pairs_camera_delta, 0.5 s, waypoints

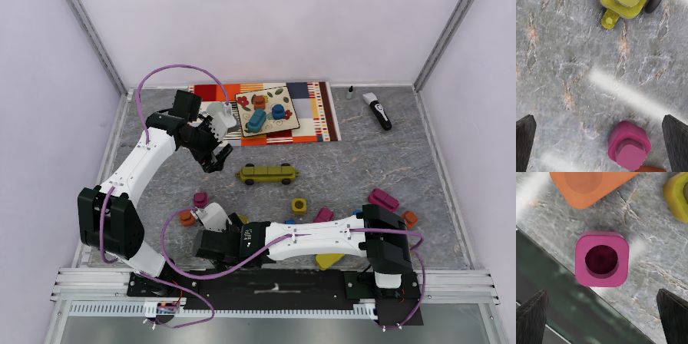R -79 206 860, -36 3 93, 75 -59 31, 67. L -126 -44 940, 51 15 84, 50 75 -43, 77. Camera 951, -3 -49 -87

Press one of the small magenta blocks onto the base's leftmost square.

R: position x=-5 y=+23 z=+60 rotation rx=+0.3 ry=+1.1 rz=+2.1 grip=+1 | L: grip=+1
